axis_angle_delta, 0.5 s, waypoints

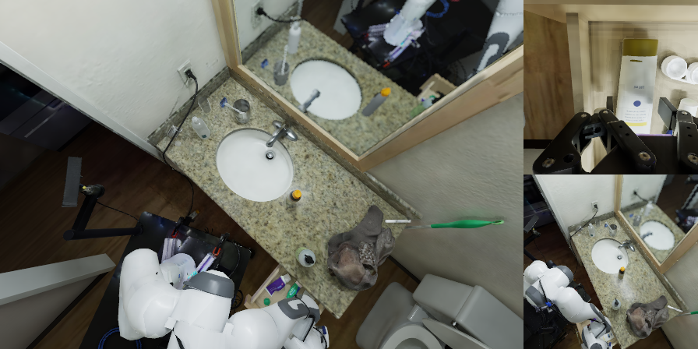R 587 -8 -81, 0 0 -100, -93 38 0, 58. Camera 293 329 1001, -8 22 -97, 94 34 0

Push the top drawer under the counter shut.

position: -1.2 -2.6 8.9; rotation: 0.47 -0.88 0.06 0.3; gripper: 5.8
